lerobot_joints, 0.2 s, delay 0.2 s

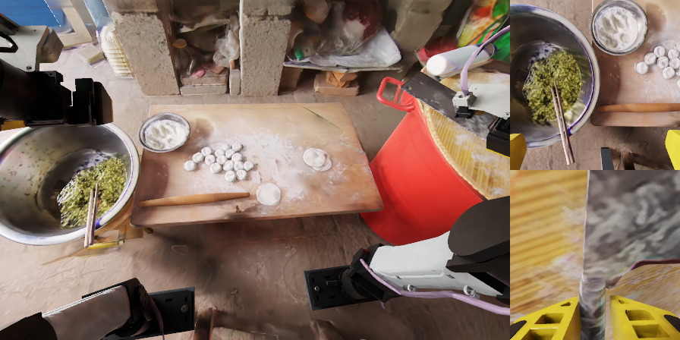R joints -43 84 99 -87 15 -85, 181 -459 298, 4 -41 -91, 63 -70 34, 19. L joints 12 77 97 -84 6 11, 273 272 314, 44 -1 -90, 1 -100 1, 94. Camera -10 39 601, 49 -13 -86, -13 -99 7
{"right_j1.pos": -42.7, "right_j2.pos": 84.0, "right_j3.pos": 99.4, "right_j4.pos": -86.6, "right_j5.pos": 15.5, "right_j6.pos": -85.3, "right_grip.pos": 20, "left_j1.pos": 12.5, "left_j2.pos": 77.2, "left_j3.pos": 96.9, "left_j4.pos": -84.0, "left_j5.pos": 6.2, "left_j6.pos": 10.5, "left_grip.pos": 100}

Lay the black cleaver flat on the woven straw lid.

{"right_j1.pos": -54.1, "right_j2.pos": 90.6, "right_j3.pos": 109.1, "right_j4.pos": -84.8, "right_j5.pos": 10.0, "right_j6.pos": -99.1, "right_grip.pos": 0, "left_j1.pos": 12.5, "left_j2.pos": 77.2, "left_j3.pos": 96.9, "left_j4.pos": -84.0, "left_j5.pos": 6.2, "left_j6.pos": 10.5, "left_grip.pos": 100}
